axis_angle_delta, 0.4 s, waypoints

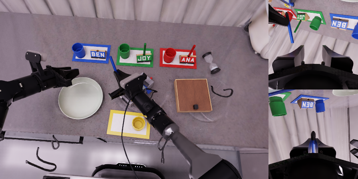R 444 50 155, 75 64 -15, -63 76 15, 9. L 414 205 216, 63 -55 -55, 36 84 -41, 35. Camera 152 -26 762, 35 1 -94, 5 -100 1

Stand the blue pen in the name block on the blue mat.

right position: 0.3 2.6 1.9; rotation: 0.58 -0.69 0.44 8.1; gripper: 0.0
left position: 1.2 -4.6 1.7; rotation: -0.57 -0.16 -0.80 12.0; gripper: 3.6
